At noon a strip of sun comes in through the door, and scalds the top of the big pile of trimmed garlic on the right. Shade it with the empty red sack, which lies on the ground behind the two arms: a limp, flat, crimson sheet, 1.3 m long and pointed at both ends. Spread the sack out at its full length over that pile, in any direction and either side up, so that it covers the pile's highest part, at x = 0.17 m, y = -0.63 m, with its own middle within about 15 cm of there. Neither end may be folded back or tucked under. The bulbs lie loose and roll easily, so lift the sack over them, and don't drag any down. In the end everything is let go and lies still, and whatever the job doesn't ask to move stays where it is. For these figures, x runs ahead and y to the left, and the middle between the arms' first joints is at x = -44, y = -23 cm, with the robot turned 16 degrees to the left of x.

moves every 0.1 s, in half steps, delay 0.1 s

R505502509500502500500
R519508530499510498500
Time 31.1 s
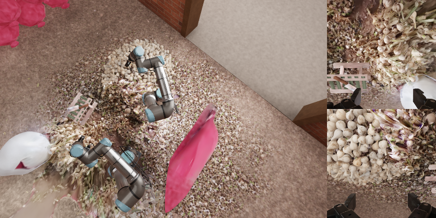C576 R421845448456586525452501412088 L328849264456588521455499411087

R542516563495522496500
R574528603491536491500
R611540642487550489500
R653550671483564486500
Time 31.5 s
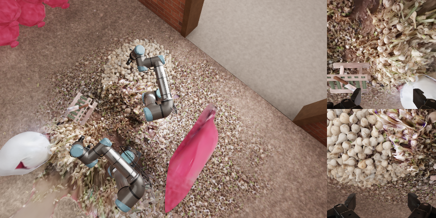C576 R425847455459587527445500416088 L328849264456588521455499411087

R700558691479576487500
R668548649483562489500
R705554649481568490500
R744562641478576489500
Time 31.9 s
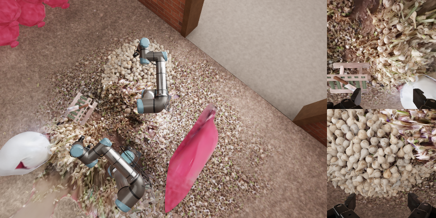C576 R445853475472591529425498434088 L328849264456588521455499411087

R701550610482562492500
R748560604479572491500
R688544569484554493500
R736556563480566493500
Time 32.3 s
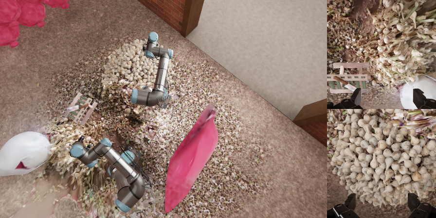C576 R474861492485595527408497461088 L328849264456588521455499411087

R782566546476576495500
R735554532479562496500
R774564510477572497500
R702546497483552498500
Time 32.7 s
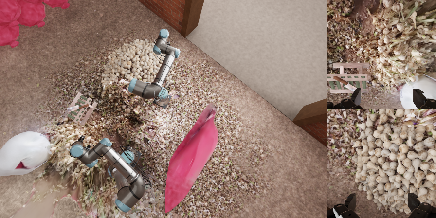C576 R504868497494597522401497488088 L328849264456588521455499411087

R736556476478562498500
R761564451477568499500
R713552455481556499500
R730558432480562502500
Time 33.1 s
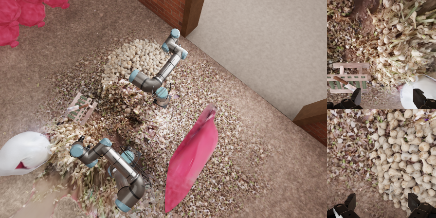C576 R528874495499599515401497511088 L328849264456588521455499411087

R725560411480562502500
R725560395480564504500
R708558389481560504500
R673550395484552504500
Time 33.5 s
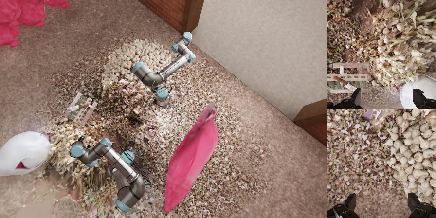C576 R555881486501600507407498536088 L328849264456588521455499411087

R627538416488538502500
R581524444492524502500
R548514467494514501500
R525506484497508499500
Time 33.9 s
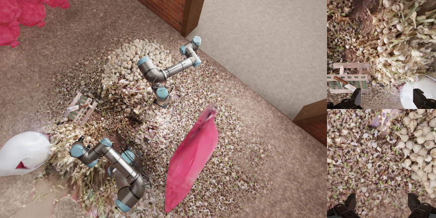C576 R572886475500600501415500552088 L328849264456588521455499411087

R514502492
R507500496
R503500498
hold
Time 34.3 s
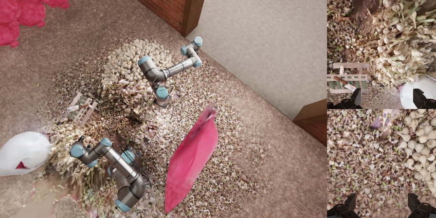C576 R574886474500600500416500554088 L328849264456588521455499411087

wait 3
R519508496501506502500
R575530483501524502500
R658568455501550502500
R749612412500582500500
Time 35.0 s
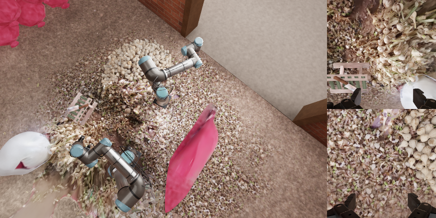C576 R580889472500600500419500559088 L328849264456588521455499411087

R719600417500572500500
R771642362500594500500
R704612386500572500500
R750656320500594500500
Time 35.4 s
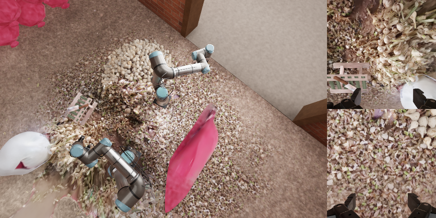C576 R605901463500600500441500580088 L328849264456588521455499411087

R688624352500572500500
R637594385500554500500
R664636322500574500500
R626608356500558500500
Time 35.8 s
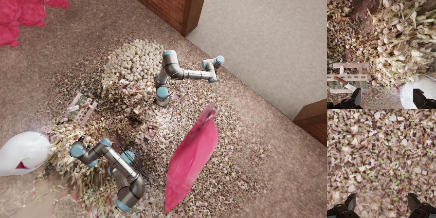C576 R629916445500600500469500595088 L328849264456588521455499411087

R662666272500584500500
R623634315500568500500
R632676252500584500500
R593636306500564500500
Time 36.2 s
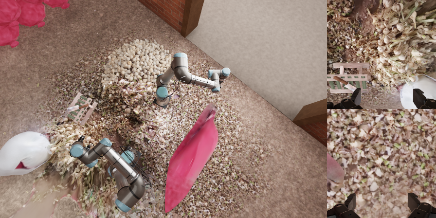C576 R647933423500600500498500600088 L328849264456588521455499411087

R587662270500574500500
R559622327500556500500
R549628317500558500500
R535608345500548500500
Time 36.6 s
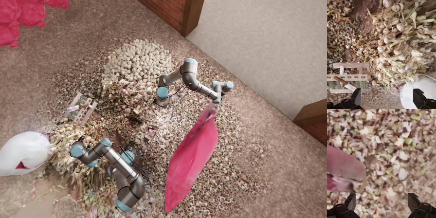C576 R658952395500600500529500596088 L328849264456588521455499411087

R524580386500536500500
R514552426500522500500
R507528459500512500500
R503514480
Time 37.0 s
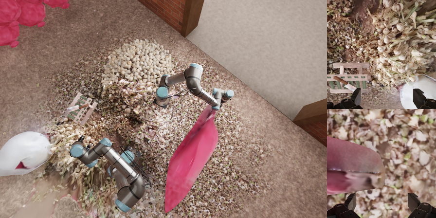C576 R661961383500600500542500591088 L328849264456588521455499411087

R502506492
R503502496
hold
hold
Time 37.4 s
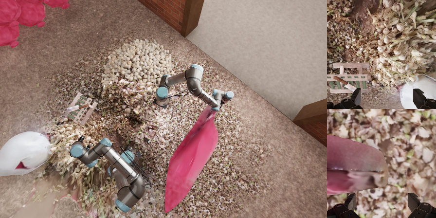C576 R661962381500600500544500590088 L328849264456588521455499411087

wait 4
L502502503
L506506519501502497500
L515512540503502494500
L526520568506504490500
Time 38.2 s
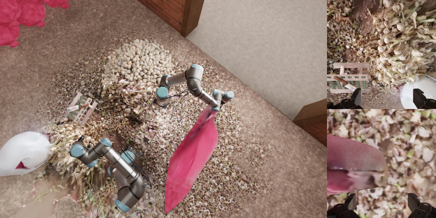C576 R661962381500600500544500590088 L328849265457588521455499411087

L542530596507506487500
L559538623508508482500
L579546646509508479500
L602554663509510475500
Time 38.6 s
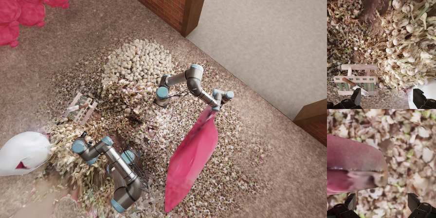C576 R661962381500600500544500590088 L332852275461589525453504412087

L628560676507510471500
L655566679504512470500
L683570680500512468500
L648554635500510475500
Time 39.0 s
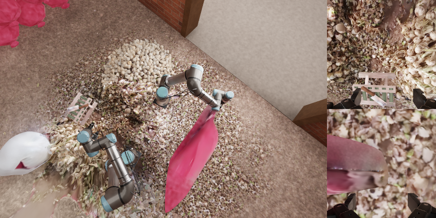C576 R661962381500600500544500590088 L346859296473592529450513414087

L667558627497508474500
L689560617494508473500
L724568614492508473500
L682556584490508478500
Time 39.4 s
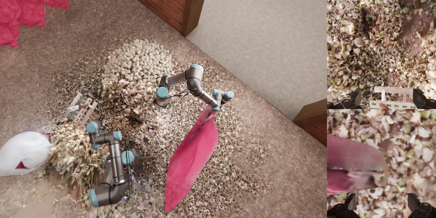C576 R661962381500600500544500590088 L370867315486595529449518416087

L703558572488508479500
L721562555485508481500
L749568540482508480500
L702556525485506485500
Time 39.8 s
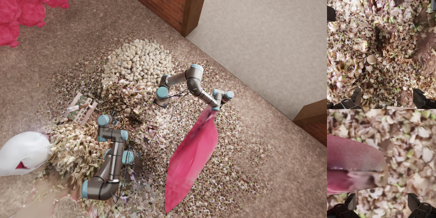C576 R661962381500600500544500590088 L392873323495596526448519417087

L712558506483506486500
L716558485481506490500
L730562465479506491500
L738564445478506494500
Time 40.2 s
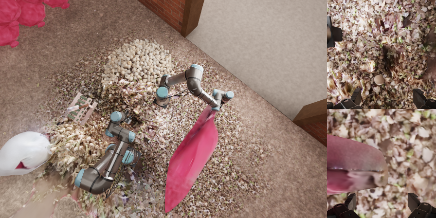C576 R661962381500600500544500590088 L418880325501598519447517417087

L731564426477506497500
L718562411478504498500
L696558400479504503500
L673554395481504504500
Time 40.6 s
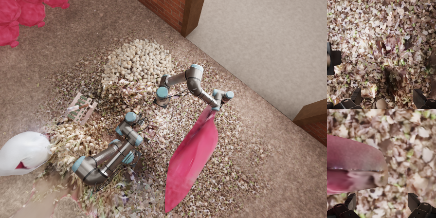C576 R661962381500600500544500590088 L446887318504599510445511417087

L647548395485504506500
L621542401488502507500
L597536411490502508500
L574528427492502507500
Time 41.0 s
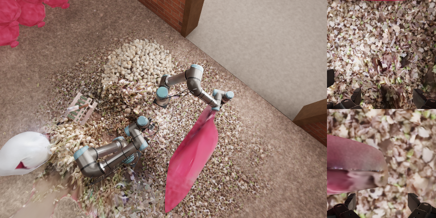C576 R661962381500600500544500590088 L465893306502600503444504417087

L552522446494502506500
L531514465
L518508479
L508506489
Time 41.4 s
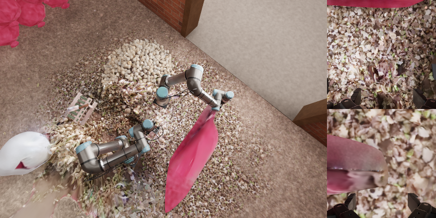C576 R661962381500600500544500590088 L473896298500600501443500418087

L503504494
L501502497
hold
hold
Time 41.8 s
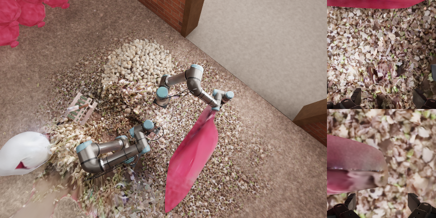C576 R661962381500600500544500590088 L473896297500600500443500418087

L505502497
L522502495
L549504484
L581508473500498500500
L616510458
L649514438501496497500
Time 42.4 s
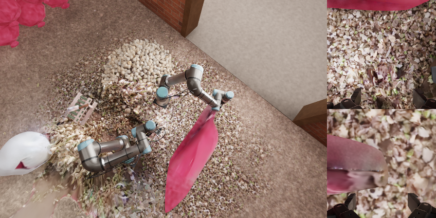C576 R661962381500600500544500590088 L478897296499600500443499418087

L678520412
L701528381501494497500
L718536344
L672530370
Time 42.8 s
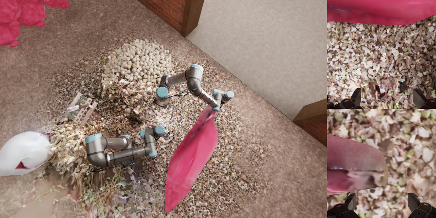C576 R661962381500600500544500590088 L498900286499600500444500417087

L675538338500496500500
L677548300500496500500
L638540334
L645552288500496500500
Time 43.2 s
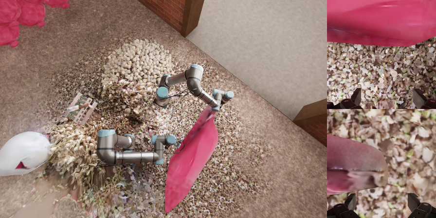C576 R661962381500600500544500590088 L523905264499600500446500416087

L640564246499494498500
L609552288
L603566241
L570550305
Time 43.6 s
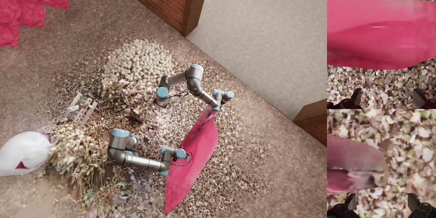C576 R661962381500600500544500590088 L536911241499600500448500415087

L564566254500496500500
L543550311
L534568252500496500500
L521554307
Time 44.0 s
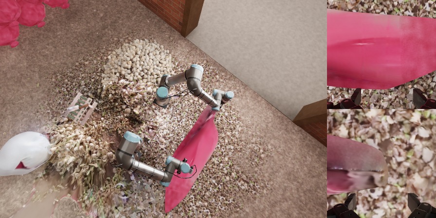C576 R661962381500600500544500590088 L544919214499600500449500414087

L505572250499496498500
L498556307
L477576254499496498500
L449592215499496498500
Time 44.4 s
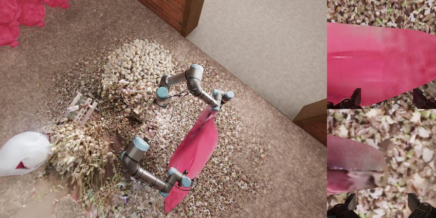C576 R661962381500600500544500590088 L546927188499600500450500413087

L453578263
L424592236500496500500
L439568308
L412580284500496500500
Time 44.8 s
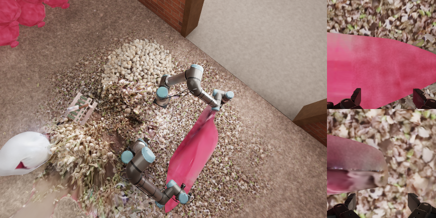C576 R661962381500600500544500590088 L540937157499600500451500413087

L386590271
L404574315
L383582306499496498500
L372582315
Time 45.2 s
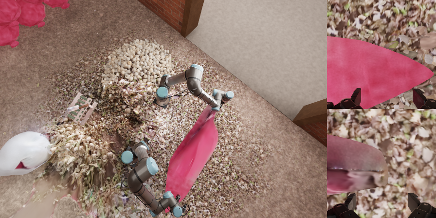C576 R661962381500600500544500590088 L528947132499600500453500412087

L360584319
L363580336499496498500
L379570366
L409552402
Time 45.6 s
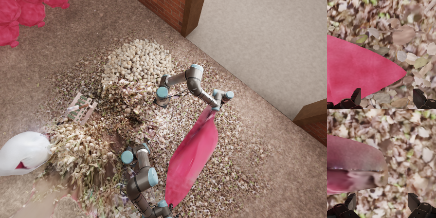C576 R661962381500600500544500590088 L512957111500600500454500411087

L440534437
L466518464
L484508479
L494502490
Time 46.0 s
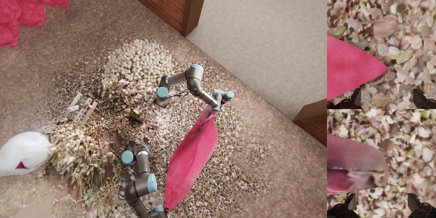C576 R661962381500600500544500590088 L503962102500600500455500411087

L499500494
L503500496
hold
hold
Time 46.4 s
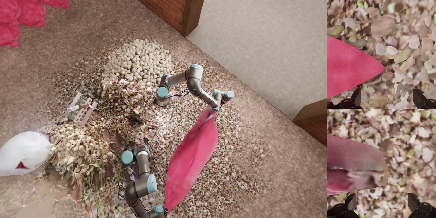C576 R661962381500600500544500590088 L503962101500600500455500411087

hold
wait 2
L516528496
L544582489
L557612484
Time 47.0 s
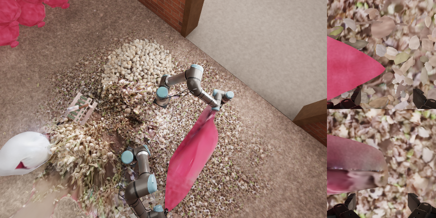C576 R661962381500600500544500590088 L504963101500600500455500411087

L550598488
L535572492
L519542496
L508522498
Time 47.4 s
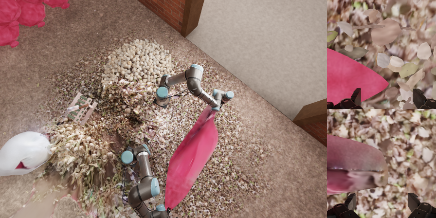C576 R661962381500600500544500590088 L510974099500600500455500411087

L503510498
L502504499
hold
hold
